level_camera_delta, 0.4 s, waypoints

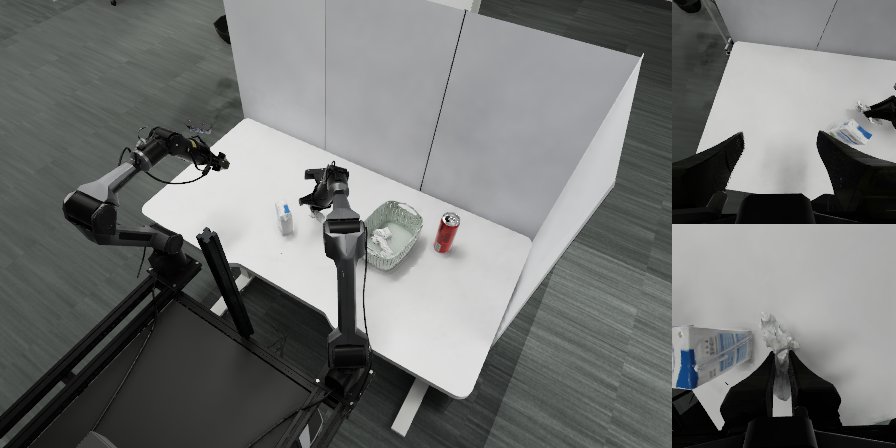R -70 1077 895, -31 92 24, 91 22 34, 15. L -372 901 935, 26 82 52, 91 -2 -41, 89. Camera 1149, 0 79 61, 100 0 0

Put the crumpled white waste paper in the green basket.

R509468499501502499485 L500500500500500500501
